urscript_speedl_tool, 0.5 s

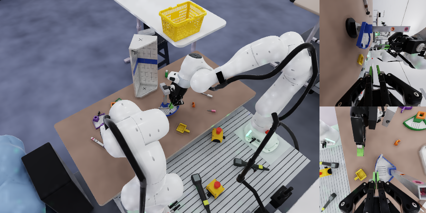R 66 1043 842, -34 92 -20, -46 2 89, 6. L 13 1065 751, 93 16 34, 8 -97 23, 18. Camera 1171, 0 78 63, 100 0 0

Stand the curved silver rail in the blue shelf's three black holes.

speedl(in_tool([-0.013, 0.002, 0.029, -0.02, -0.06, -0.02]), a=5) # right
rq_move(254) # right
speedl(in_tool([0.004, -0.004, 0.015, 0.13, -0.08, -0.12]), a=5) # left
rq_move(201) # left
